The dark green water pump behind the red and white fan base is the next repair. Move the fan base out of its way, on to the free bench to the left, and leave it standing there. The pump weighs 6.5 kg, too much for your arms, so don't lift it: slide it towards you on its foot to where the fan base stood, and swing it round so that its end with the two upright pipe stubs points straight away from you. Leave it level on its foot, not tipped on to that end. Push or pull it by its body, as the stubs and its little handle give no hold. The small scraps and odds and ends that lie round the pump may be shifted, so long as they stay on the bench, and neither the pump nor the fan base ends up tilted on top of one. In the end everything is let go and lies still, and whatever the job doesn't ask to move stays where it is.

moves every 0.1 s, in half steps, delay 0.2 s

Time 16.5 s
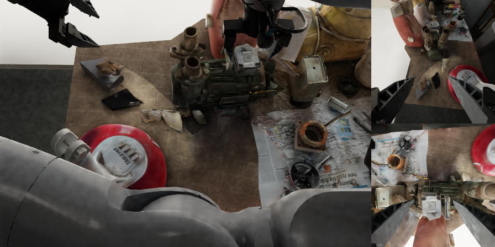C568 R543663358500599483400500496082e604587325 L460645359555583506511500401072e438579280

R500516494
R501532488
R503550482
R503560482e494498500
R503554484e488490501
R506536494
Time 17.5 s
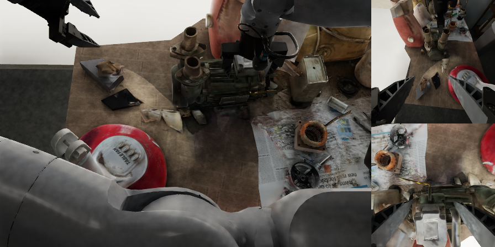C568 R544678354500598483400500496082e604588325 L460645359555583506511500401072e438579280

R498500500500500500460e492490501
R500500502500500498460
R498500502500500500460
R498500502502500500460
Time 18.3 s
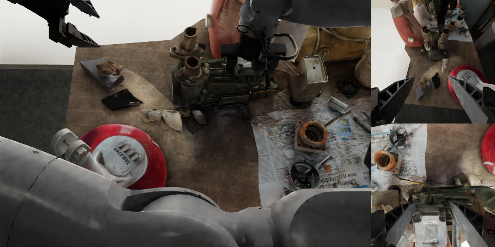C568 R543678353501598482400500496061e603587325 L460645359555583506511500401072e438579281

R502500498500506500490 L506502504500504502491
R504498494500510500490 L514502505500508504491
R505498490500518500490 L527502512503516508495
R509498487500522500490 L535502515503522512500
R511496485500524498490 L546502521503528514500
R513496483498528498490e520480496 L550502522503530514500
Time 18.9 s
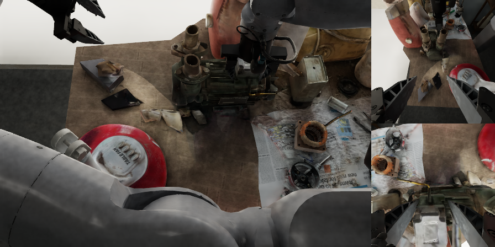C568 R543678352498599483400500507061e605586325 L465645361552586502501502400063e441577285

R513496483498528498490e520478496 L552504524501530516500e542466553
R515496485500526498490 L550504524501532516500e548464554
R513496483500526498490 L548500524503532518491
R513496483498526498490 L548502522503530516491
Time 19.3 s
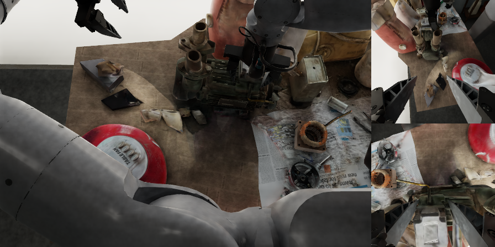C568 R544678349495599484404500527061e609584324 L475645365543590493479503402063e447573293

R511496481498526498490 L552502520505532516495
R511496481498526500490 L552504520505532514500
R509496481498526500490 L556504520505532512500e553474538
R506498479498528498490 L554506518505532514500e555472536
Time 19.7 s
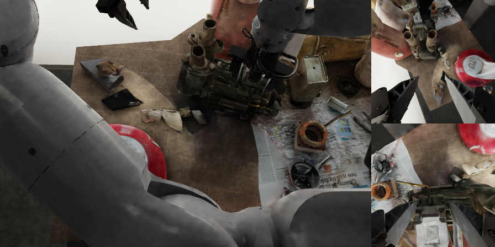C568 R545678346492599485411500545062e613583324 L485645370531594489457503410055e456568302

R504498478498528498490 L549504516507532515500
R504498478498526500490 L553504516509532511500
R502498476496524500490 L555506514509532509500
R500496474496526500490 L557506512507532510500e552480522
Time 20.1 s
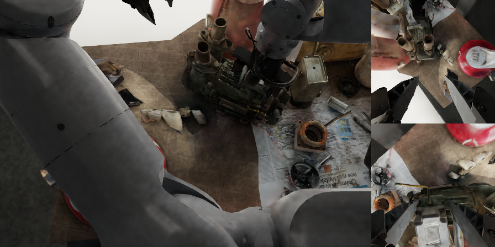C568 R545678343489599488421499562062e617583323 L495646373520597488438503422055e466564308

R498498472496526500490 L559508510507532510500e554478520
R498498472496526500490 L555506510509534511500
R494498470496524500490 L555508508511532509500
R494498470496524500490 L559510510511532509500
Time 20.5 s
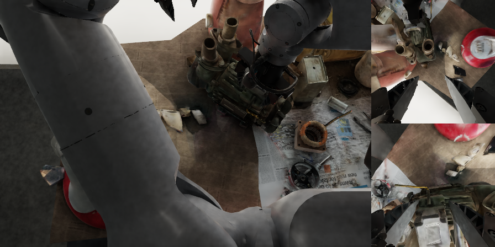C568 R545678341487599491435499576062e620584322 L506647375511599490421502439055e475561312

R492498469496524500490 L561512509511534509500
R489498467494524500490 L565516509511534507500
R489498463492524501490 L567528509511530507500
R491498459492524501460 L569536513511530507500
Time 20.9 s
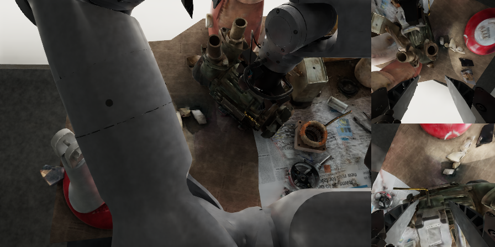C568 R544677339485599495451497587060e622585321 L518649378503600497409501459055e482560314

R500500500500500500460 L500500500500500500500
R500500500500500500460 L500500500500500500500
R515502493496506496466 L499500512506504502500
R530504496494508494476 L518510499
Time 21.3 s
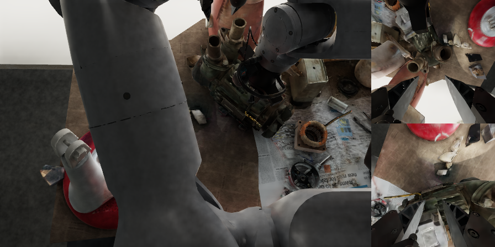C568 R540677342482598500455492589025e621586322 L522651380500600501406501466055e486561316

R532508494494506494485 L502504500
R542510499493508492494
R564510501489510489500
R549510512495508492500e520498494
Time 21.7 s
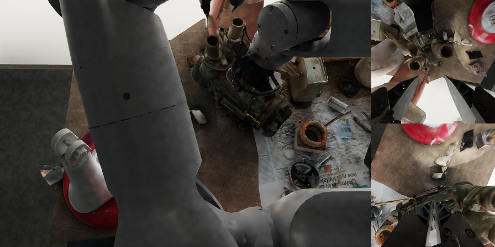C568 R538676342480598499455491589000e621586322 L524652380500600502405501469055e486561316

R561514515495510488500e523498492
R545510515497510492500
R531514512499508492500
R521510514502506496500
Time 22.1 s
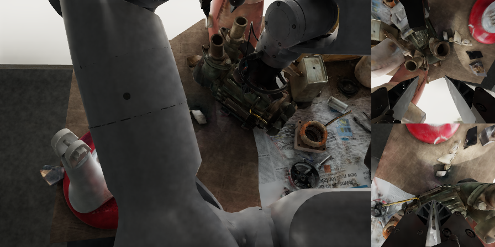C568 R542676342482598497456495590000e623585321 L524652380501600501405501469055e486561316

R517508513
R517508513
R515494511
R515482511
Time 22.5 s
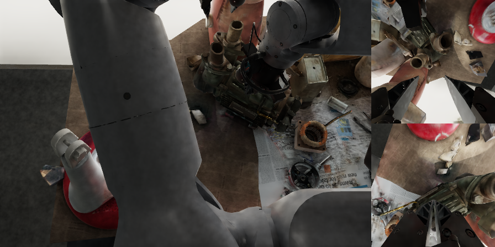C568 R543676342483598497457495590000e623585321 L524652380501600502405501469055e487561316

R513460511502498496500
R511444513500492498500
R514452521500476500540
R514466523498460500540
R518482527498456498540
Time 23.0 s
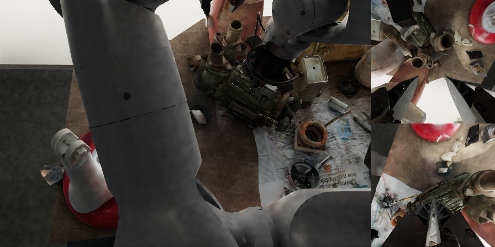C568 R546667344484599493445497583020e623580321 L524652380501600502405501469055e487561316

R518490527498456500540
R529494540496460500527
R540494553496462498512
R549494566498476498500
